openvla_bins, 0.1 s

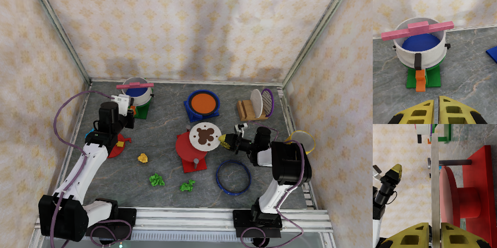R 153 74 988, -96 -20 21, 8 51 85, 6. L -243 -56 916, 12 -45 89, 99 15 -6, 0. Camera 995, 2 -50 -87

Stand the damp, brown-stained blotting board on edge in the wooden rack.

129 123 121 129 129 129 0 128 128 128 128 128 128 0
